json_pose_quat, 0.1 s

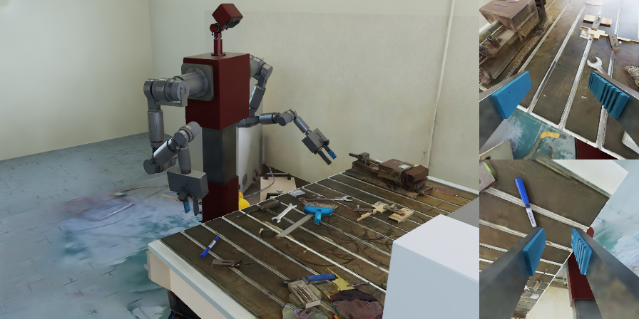R 112 -417 141, 0 15 -99, -100 0 0, 33. L 396 381 142, 72 2 -69, 1 -100 -2, 74. Base. Camera 969 -1601 873, -45 82 -34, 88 48 0
{"right": {"position": [0.112, -0.417, 0.141], "rotation": [0.052, -0.705, 0.705, 0.051], "gripper": 0.033}, "left": {"position": [0.396, 0.381, 0.142], "rotation": [0.012, -0.919, 0.000, -0.393], "gripper": 0.074}, "base": [0.000, 0.000, 0.000]}

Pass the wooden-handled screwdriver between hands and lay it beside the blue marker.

{"right": {"rotation": [0.052, -0.705, 0.705, 0.050], "gripper": 0.031}, "left": {"rotation": [0.011, -0.919, 0.000, -0.394]}, "base": [0.001, 0.000, -0.020]}
